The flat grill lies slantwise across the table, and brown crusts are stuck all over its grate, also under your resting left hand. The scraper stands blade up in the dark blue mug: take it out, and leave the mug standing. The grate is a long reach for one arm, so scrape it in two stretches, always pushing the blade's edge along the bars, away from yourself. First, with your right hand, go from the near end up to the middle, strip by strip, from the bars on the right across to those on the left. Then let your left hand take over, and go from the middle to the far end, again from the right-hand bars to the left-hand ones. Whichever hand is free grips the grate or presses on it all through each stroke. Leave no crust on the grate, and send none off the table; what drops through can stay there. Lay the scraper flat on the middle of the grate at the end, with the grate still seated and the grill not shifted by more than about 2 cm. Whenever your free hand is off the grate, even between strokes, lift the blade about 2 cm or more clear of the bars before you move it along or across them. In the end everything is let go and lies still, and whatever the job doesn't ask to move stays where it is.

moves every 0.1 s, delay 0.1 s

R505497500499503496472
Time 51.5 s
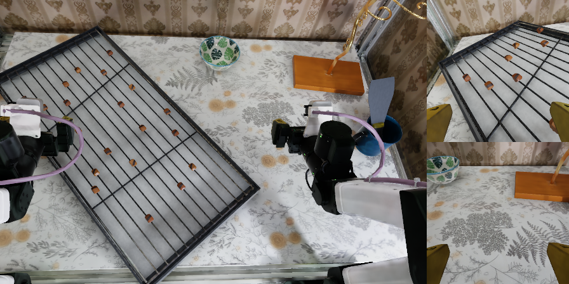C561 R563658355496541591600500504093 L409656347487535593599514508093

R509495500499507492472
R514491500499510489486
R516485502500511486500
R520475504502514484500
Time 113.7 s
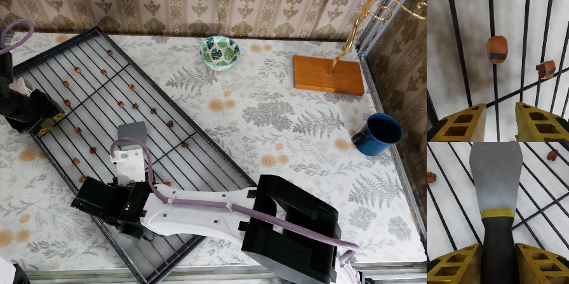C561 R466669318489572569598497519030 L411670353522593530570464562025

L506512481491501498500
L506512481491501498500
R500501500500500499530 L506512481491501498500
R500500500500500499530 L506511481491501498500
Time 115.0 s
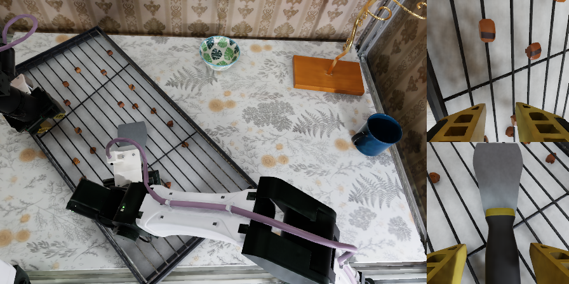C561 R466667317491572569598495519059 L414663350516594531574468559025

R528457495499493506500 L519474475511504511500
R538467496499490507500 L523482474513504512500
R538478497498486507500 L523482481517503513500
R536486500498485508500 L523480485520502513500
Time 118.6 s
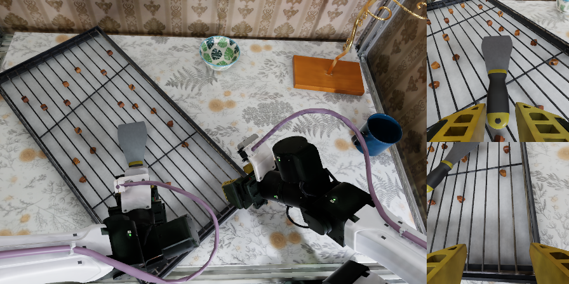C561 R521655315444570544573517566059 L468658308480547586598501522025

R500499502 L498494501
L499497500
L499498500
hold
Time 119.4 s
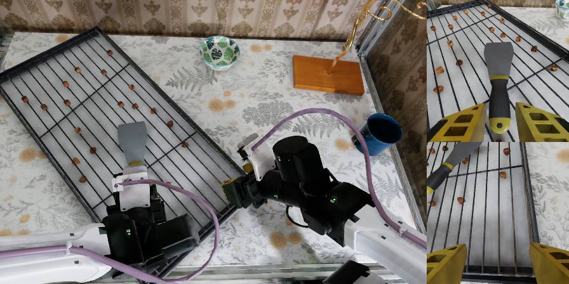C561 R521654315443569545573517566059 L468656308479545587597501522025

R500510501495500496460 L500502500499500500540
R500521502491498492460 L500502500499500500540
R500529502488498489461 L499511505499500500534
R500530503487497488480 L498519510499500500514
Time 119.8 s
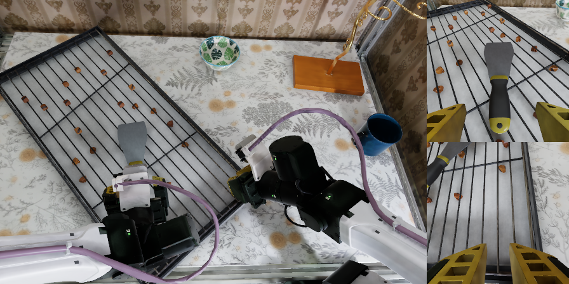C561 R520658315446573541574518565013 L468656308479545587597502522068

R500526502491497491494 L498527512499500500507
R501524501493498493500 L499529513
R502522500495498495500 L503528512
R501514501498499497500 L504521508
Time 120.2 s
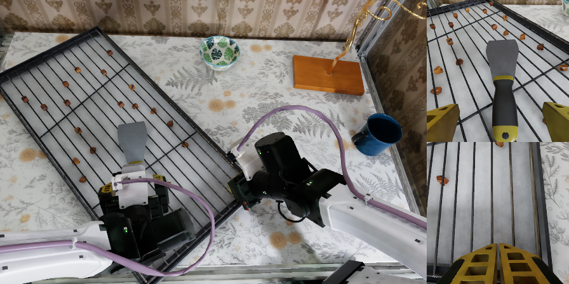C561 R520667315452581533574518565000 L465661311478544587597503523078

R500513501 L505519507
R501513501 L504519506
R502517499498499497500 L502521506497502500500
R503519498497499497500 L501521505497502500500
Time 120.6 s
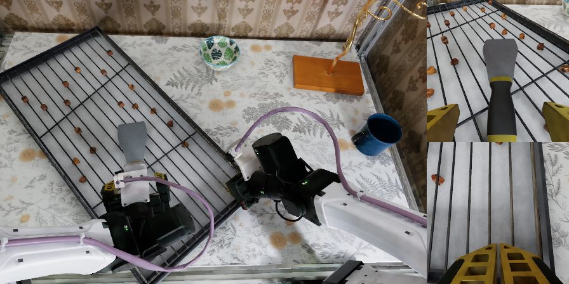C561 R520669316451581533574517565000 L466663313478543588597502523078

R503518498498499497500 L502520505497502500500
R503517497 L502520505497501500500
R503516497 L502520504497501499500
R504515497498500497500 L502517503497501499500
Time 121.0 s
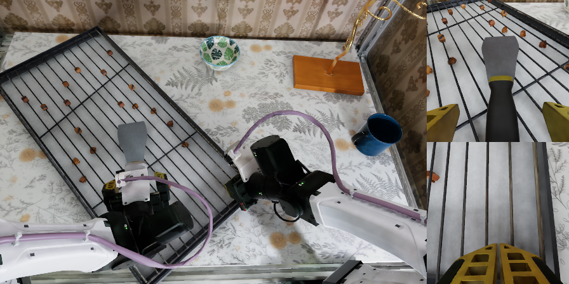C561 R519671317451581534573517566000 L466666315478543588597502523078

R505515495497500497500 L501515501497501499500
R506515494496500496500 L502513501497501499500
R506515493495500496500 L501514500496501500500
R507515493495500495500 L500514500496501500500
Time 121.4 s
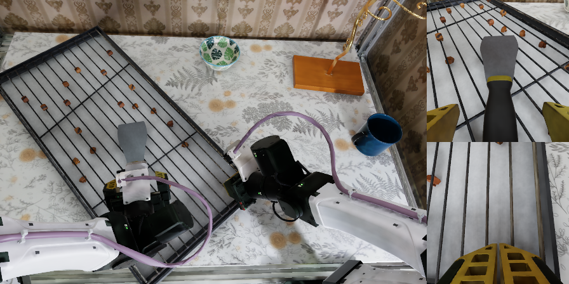C561 R519671317450579535573517566000 L466666315479543588597501523078

R507515493495500495500 L500514500496501500500
R507515493495500495500 L500511500497501500500
R507515493495500496500 L501507499
R507514492495500495500 L501503500
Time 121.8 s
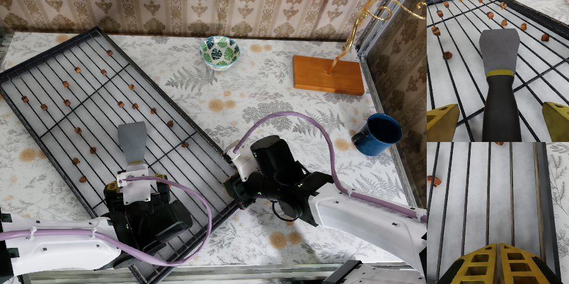C561 R518671318449579535573518566000 L466669315479545587597502522078

R508514492495500495500
R508514492495500495500
R508515492495500495500
R508514492495500495500
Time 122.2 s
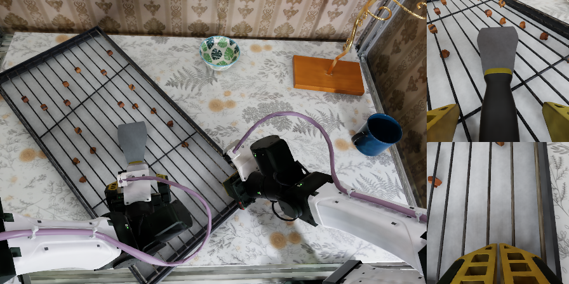C561 R518671318449579535573518567000 L466670315480546587598501522078

R508515492495500495500 L499500500500500501460
R508514492495500495500 L499500500500500501460
R508514492495500495500 L499500500500500501460
R508514492495500495500 L500500500500500501461
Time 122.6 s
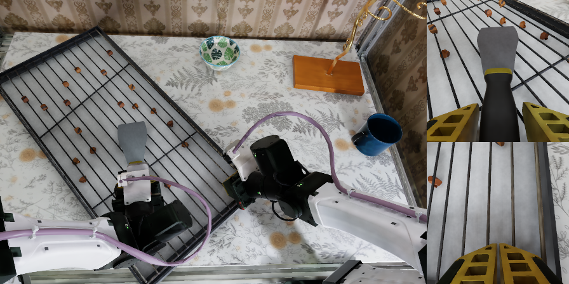C561 R518671318449579535572518567000 L466670315480546587598502522035

R508514492495501495500 L500500500500500501470
R508514492495501495500 L500499500500500500470
R508514492495501495500 L500499500500500500470
R508514492495501495500
R508514492495501495500
R508514492495501495500
R508514492495501495500
R508514492495501495500
R508514492495501495500
R508514492495501495500
R508514492495501495500
R508514492495501495500 L500486500
R508514492495501495500 L500472500
R508514492495501495500 L507461504497497497490
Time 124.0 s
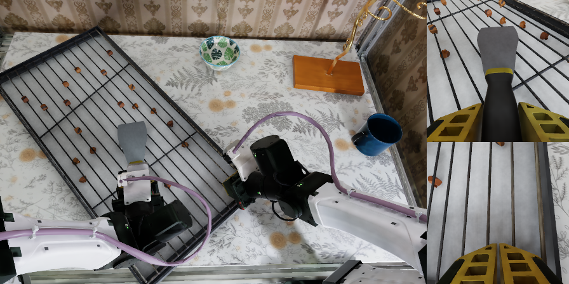C561 R518671318449579535572518567000 L466670315480546586598503521030

R508514492495501495500 L514455509495494494490
R508514492495501495500 L523457515491489490490
R508514492495501495500 L523465515487487490490
R508514492495501495500 L521474514483485491490
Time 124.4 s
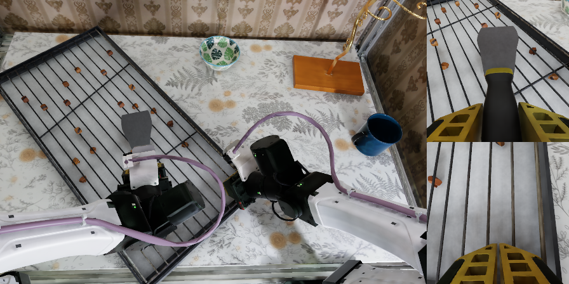C561 R518671318449579535572518567000 L472657319479552582596498526030

R508515492495501495500 L520484512480484492490
R508514492495501495500 L518487509478484493490
R508514492495501495500 L518485508478484492490
R508514492495501495500 L518483507479484491490
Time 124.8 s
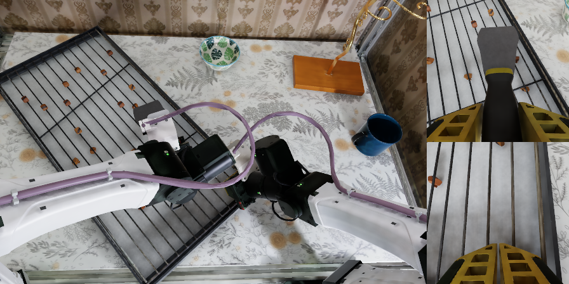C561 R518671318449579535572518567000 L483649327475568569591491541030

R508514492495501495500 L518483506479484492490
R508515492495501495500 L518483505478484492490
R508514492495501495500 L518484504477484493490
R508514492495501495500 L507491497482488496490
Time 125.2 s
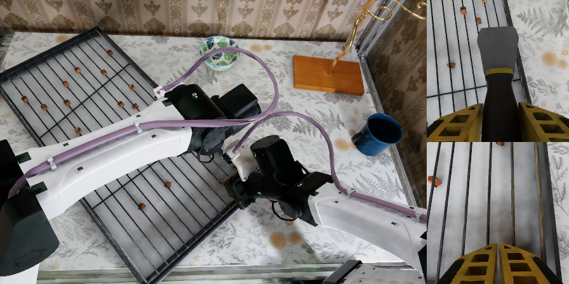C561 R518671318449579535572518567000 L493641335477582553582488555030

R508515492495501495500 L495499488487492501490
R508514492495501495500 L487504482490496504490
R508514492495501495500 L491503487494497504490
R508514492495501495500 L496501493497498502490
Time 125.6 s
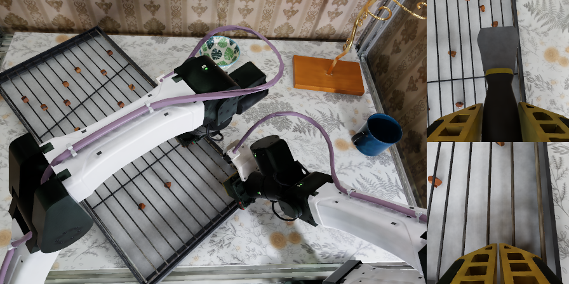C561 R518671318449579535572518567000 L494639335476588542578492562030

R508514492495501495500 L498500495
R508514492495501495500 L500500497
R508514492495501495500
R508514492495501495500
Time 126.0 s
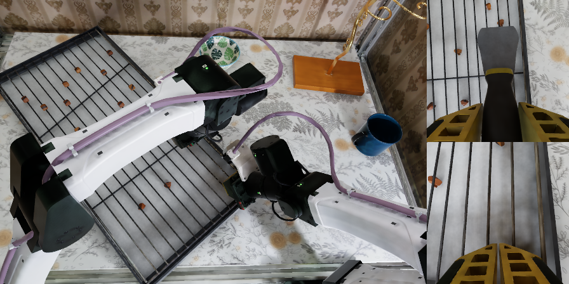C561 R518671318449579535572518567000 L493640334474588539577494564030

R508514492495501495500
R508514492495501495500
R508514492495501495500 L503509507499505502490
R508514492495501495500 L505518513497510504490
R508514492495501495500 L505523518497510505490
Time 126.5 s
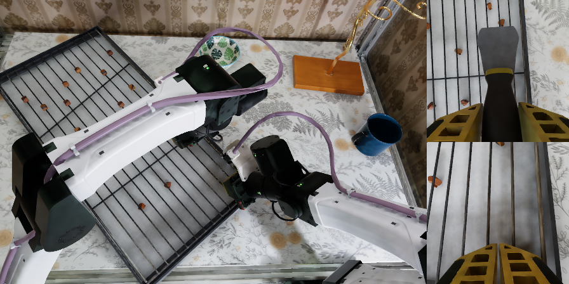C561 R518671318449579535572518567000 L493640334473588539578496563030

R508515492495501495500 L504522523498507503490
R508514492495501495500 L497514530501504500490
R508514492495501495500 L491505535502503498490
R508515492495501495500 L486505538502503498490
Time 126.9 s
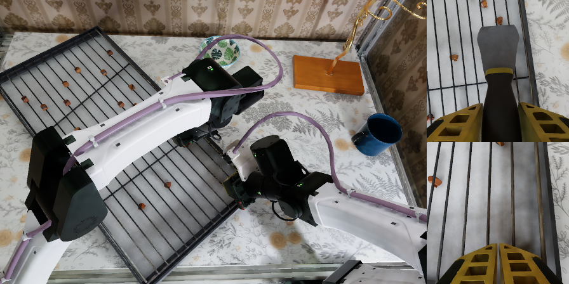C561 R518671318449579535572518567000 L492647338470588536581503559030

R508515492495501495500 L484506539501503499490
R508514492495501495500 L484506540502503499490
R508514492495501495500 L483505541502504499490
R508514492495501495500 L483505540503504499490
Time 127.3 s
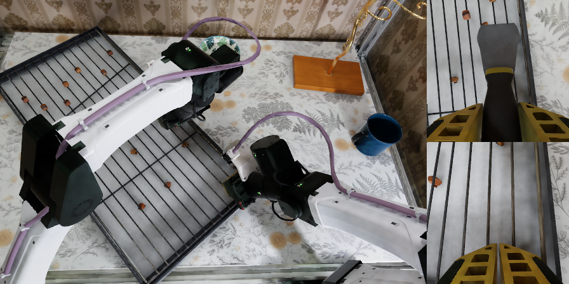C561 R518671318449579535572518567000 L484648349469588536580503560031

R508514492495501495500 L481504542503504499490
R508514492495501495500 L481504543504504499490
R508514492495501495500 L482503542504504499490
R508514492495501495500 L480503543505505499490
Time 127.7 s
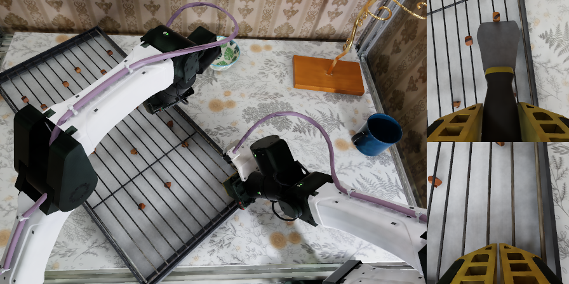C561 R518671318449579535572518567000 L475649358468588535580504560030

R508514492495501495500 L479503544505505499490
R508514492495501495500 L480503542505506499490
R508514491494501495500 L480503544506506500490
R509514491494501495500 L480503544507506500490
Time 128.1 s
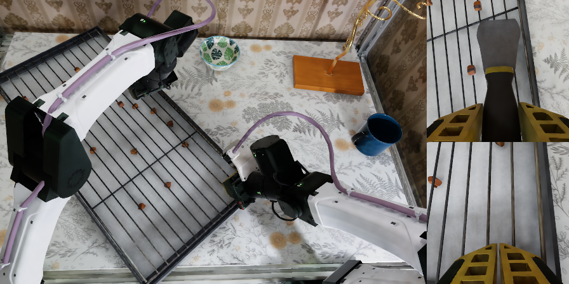C561 R518671318449579535572517567000 L466650369468587537580505559030

R508515491494501495500 L481503543507506500490
R508514491494501495500 L479503544508507500490
R508514491494501495500 L476502545508507501490
R508514491494501495500 L477502544508507501490
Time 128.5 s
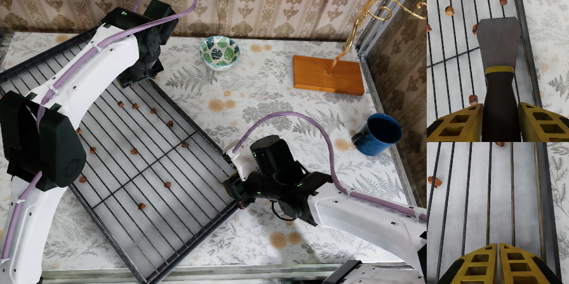C561 R518671318449579535572517567000 L457652378467586539582505557030

R508514491494501495500 L476502544508507501490
R508514491494501495500 L475503543508507501490
R509515491494501495500 L475502542509507501490
R509514491494501495500 L473484542513503499490
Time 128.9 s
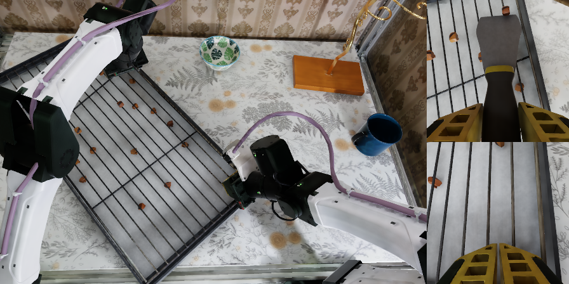C561 R518671318449579535572517567000 L447654386466584542584507554030

R509514491494501495500 L473465540517499496490
R509515491494501495500 L492461520515498495490
R508514491494500495500 L510463501512498495490
R508514491494501495500 L523469483507499495490
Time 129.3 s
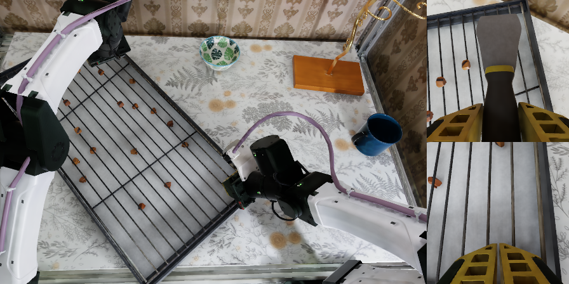C561 R518671318449579535572517567000 L437651392465582545582503557030

R509514491494501495500 L530462474507499494490
R509514491494501495500 L530456468508498494490
R509515491494501495500 L525456465507497494490
R509515491494501495500 L520461463505497495490
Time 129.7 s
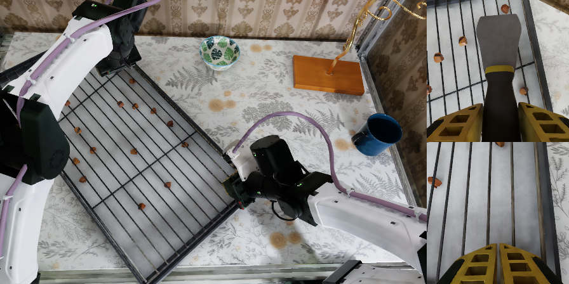C561 R518671318449579535572517567000 L446650383467585542582503557030

R508514491494501495500 L519468463504497496490
R508514491494500495500 L521473462504497496490
R509514491494501495500 L520474463504497496490
R509514491494501495500 L521473464504497496490
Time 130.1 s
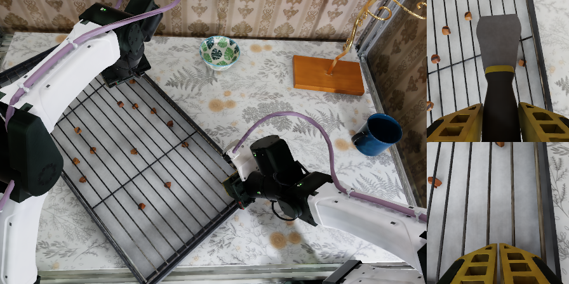C561 R518671318449579535572517567000 L453646371469587539581503558030

R509514491494501495500 L520472463504496495490
R509515491494501495500 L519474465504496495490
R509514491494501495500 L519477462503496496490
R508514491494501495500 L520479461503497495490
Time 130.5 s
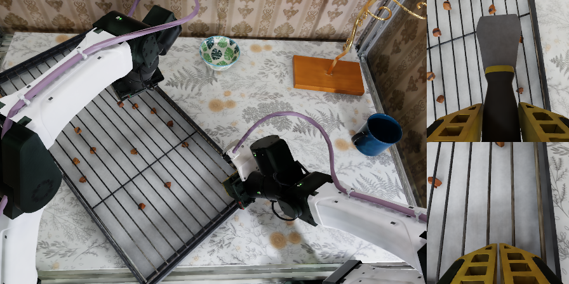C561 R518671318449579535572517567000 L462643361470588538580502560030

R508514491494501495500 L518481461502497495490
R509515491494500495500 L518481460502497495490
R509514491494501495500 L520481460502496494490
R509514491494501495500 L519483461501497494490
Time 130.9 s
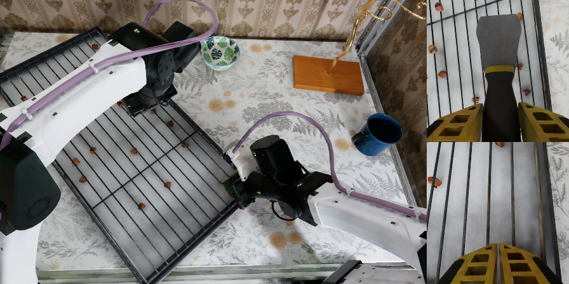C561 R518671318449579535572517567000 L469642350471589536579501561030

R509514491494501495500 L520485459501497494490
R508514491494501495500 L519487458500497494490
R509514491494501495500 L516487460500496494490
R509514491494501495500 L518488460500497494490
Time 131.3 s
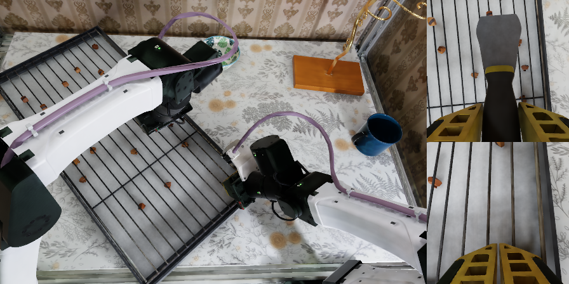C561 R518671318449579535572517567000 L478641339473590534578500562030

R509514491494501495500 L519490459500498493490
R509515491494501495500 L518491460500498494490
R509514491494501495500 L512504477498500498490
R509515491494501495500 L505516495496502502490
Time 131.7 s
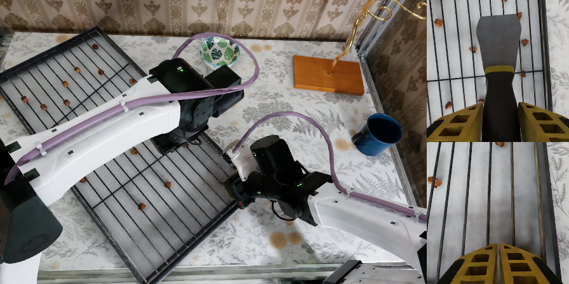C561 R518671318449579535572517567000 L486642328476592532578498562030

R508514491494501495500 L499515502497502503490
R509514491494501495500 L496516512496502503490
R509514491494501495500 L495513519497503501490
R509515491494501495500 L490507528498503499490
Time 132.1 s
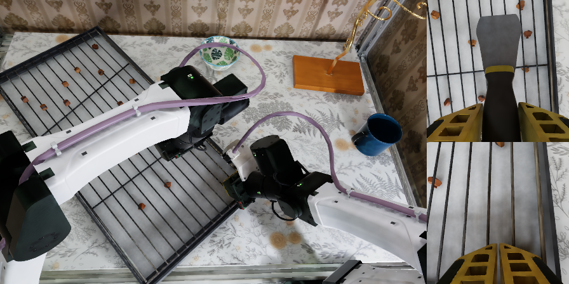C561 R518671318449579535572517567000 L487646328474592529578503562030

R509515491494501495500 L487502534500503498490
R508514491494501495500 L487499537501503496490
R509514491494501495500 L487500538501503495490
R509514491494501495500 L485501539501503496490
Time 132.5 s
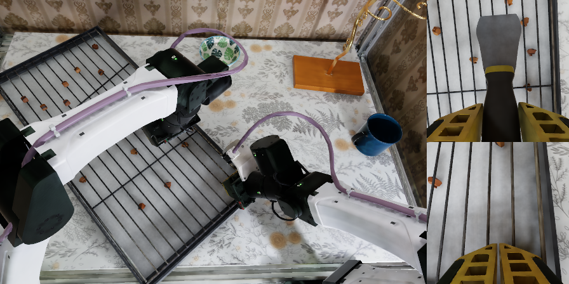C561 R518671318449579535572517567000 L480647337473593526577505563030

R509515491494501495500 L483501540501504496490
R508514491494501495500 L481501540501504496490
R509514491494501495500 L479501539501504497490
R509514491494501495500 L477501540502504498490
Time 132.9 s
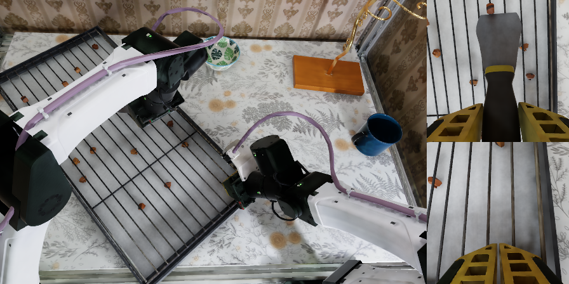C561 R518671318449579535572517567000 L472647347475594525577504564030

R509514491494501495500 L477502540503504498490
R509514491494501495500 L477502540503505498490
R508514491494501495500 L477502540504506498490
R509515491494501495500 L479502539504506498490
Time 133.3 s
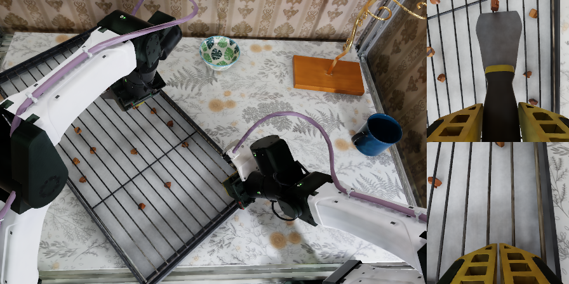C561 R518671318449579535572517567000 L461648357474594524576504564030

R509515491494501495500 L477503539504506499490
R509514491494501495500 L477503541505506499490
R509515491494501495500 L478503540505506499490
R509514491494501495500 L476503540506507500490
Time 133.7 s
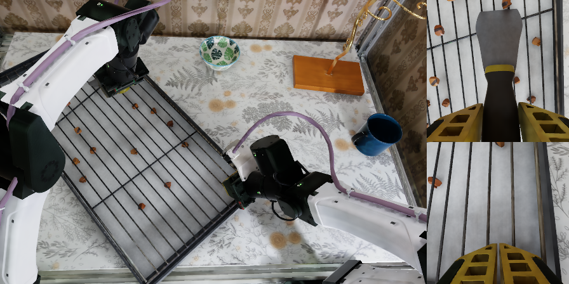C561 R518671318449579535572517567000 L452648366474593525577505563030

R509515491494501495500 L475504541507507500490
R509515491494501495500 L476503540507508501490
R509515491494501495500 L474503541508507501490
R509514491494501495500 L471502542509507501490
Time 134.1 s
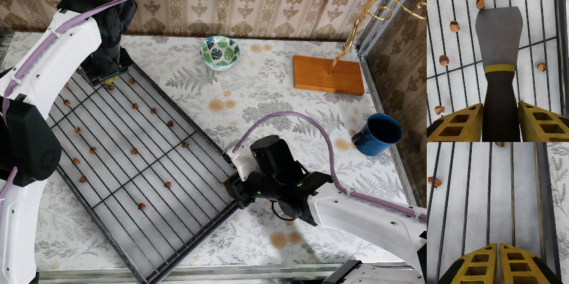C561 R518671318449578535572517567000 L442650374473593527579505561030

R509514491494501495500 L469502541509506502490
R509514491494501495500 L471483542514502500490
R509515491494501495500 L475464543519499497490
R509514491494501495500 L493459523518499496490
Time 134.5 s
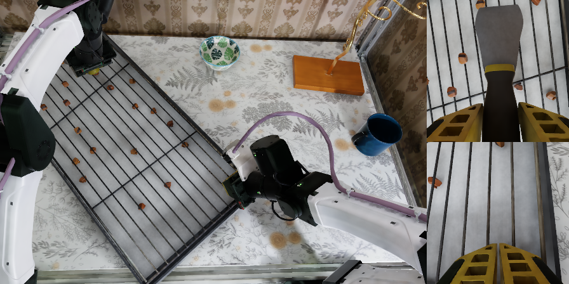C561 R518671318449578535572517567000 L431650382472591531580504560030

R509514491494501495500 L509463501515500495490
R509514491494501495500 L518472486510500495490
R508514491494501495500 L524465478511500494490
R509514491494501495500 L527457480514500493490
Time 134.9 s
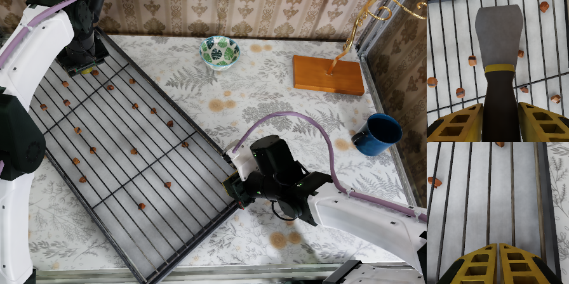C561 R518671318449578535572517567000 L430649379472591530578503562030

R509514491494501495500 L526459476514500493490
R509514491494501495500 L523464474512499493490
R509515491494501495500 L522470471511499493490
R509515491494501495500 L520474474510499493490
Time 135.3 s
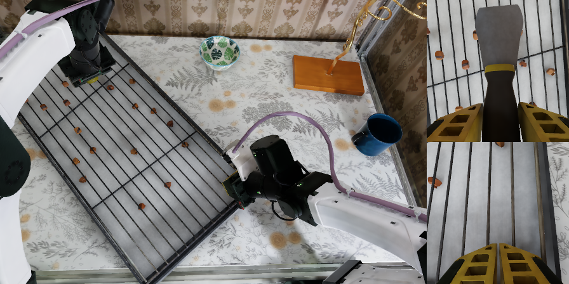C561 R518671318449578535572517567000 L436644368474591531578501562030

R509514491494501495500 L521477472509499493490
R509514491494501495500 L521477471509499493490
R509514491494501495500 L520479470508499493490
R509514491494501495500 L519480468507500493490
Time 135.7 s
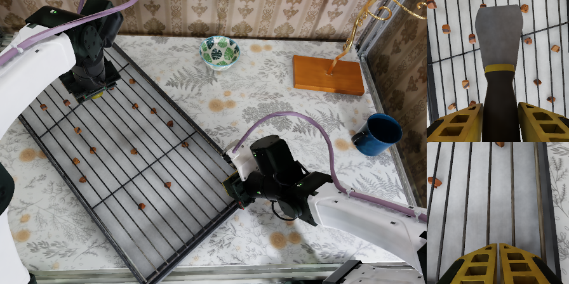C561 R518671318449578535572517567000 L441642356475592530578500563030

R509515491494501495500 L518482466506499494490
R509515491494501495500 L516485463504499494490
R509514491494501495500 L517487460503499494490
R509514491494501495500 L516488458503499494490
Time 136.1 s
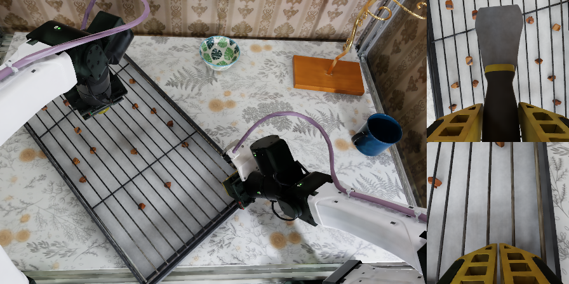C561 R518671318449578535572517567000 L447641345478593530578498563030

R509514491494501495500 L516489456502499494490
R509515491494501495500 L517490455502499494490
R509514491494501495500 L517492455502498494490
R509514491494501495500 L515494456502498494490
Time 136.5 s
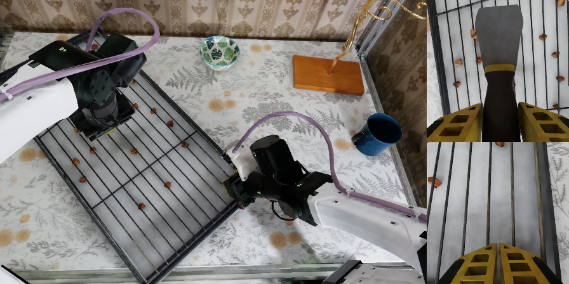C561 R518671318449578535572517567000 L453639332480594529578497563030

R509514491494501495500 L515495457502498494490
R509515491494501495500 L514496460502498494490
R509515491494501495500 L512496465502498495490
R509514491494501495500 L509497470501498495490
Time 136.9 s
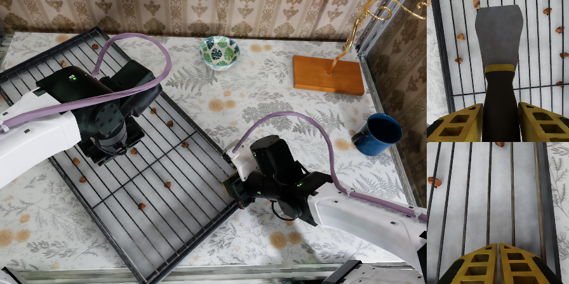C561 R518671318449578535572517567000 L459639320483594529578495562030

R509514491494501495500 L504497480501498496490
R509515491494501495500 L503497483502498496490
R509514491494501495500 L504497484502499496490
R509514491494501495500 L505498483502499496490
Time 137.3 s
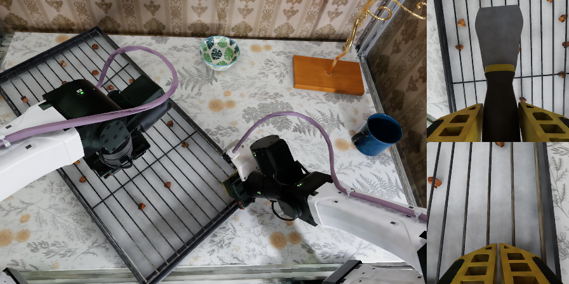C561 R518671318449578535572517567000 L462640315483594528577494564030

R509514491494501495500 L504497485502499496490
R509515491494501495500 L502497486501499497490
R509515491494501495500 L502497486501500497490
R509514491494501495500 L502497486501500497490
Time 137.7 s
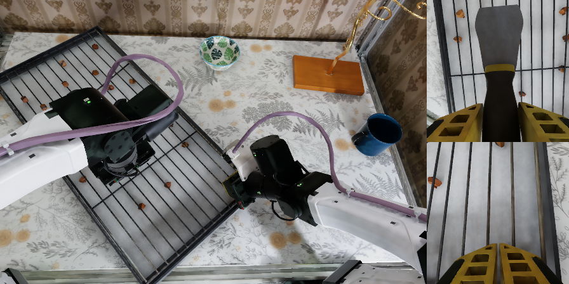C561 R518671318449578535572517567000 L464640312484595528576493564030

R509514491494501495500 L502497487501500497490
R509514491494501495500 L499497489501500497490
R509515491494501495500 L498497491501500497490
R509515491494501495500 L497497492
